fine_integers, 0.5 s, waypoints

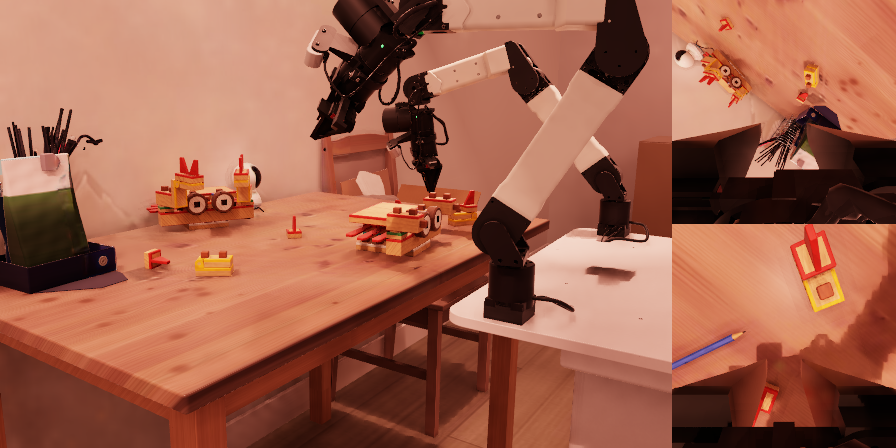R 421 -279 87, -8 -18 -98, -60 80 -10, 28. L 310 319 273, 76 -12 -64, -32 80 -52, 45. Camera -296 1139 334, 56 -80 -21, -82 -58 0
42075,-27919,8670,9355,-28517,2231,2794,30977,31882,27262,-6701,22135,-4648,4518

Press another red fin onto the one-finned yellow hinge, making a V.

49055,-26735,7775,4696,-32761,-372,2694,30965,31878,27261,-6697,22144,-4646,4592
